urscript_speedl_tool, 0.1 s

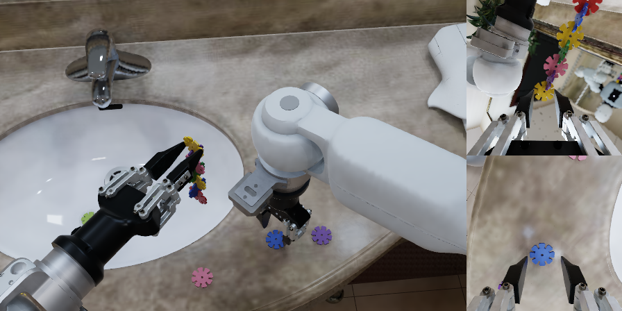R 68 944 437, 0 100 0, -72 -1 69, 43. L -56 684 425, 64 0 77, -71 39 58, 31. Camera 963, 0 85 52, 100 0 0

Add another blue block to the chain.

speedl(in_tool([0.003, -0.002, 0.024, 0.00, 0.00, 0.00]), a=5) # right
rq_move(146) # right
speedl(in_tool([0.000, 0.000, 0.000, 0.00, 0.00, 0.00]), a=5) # left
rq_move(211) # left
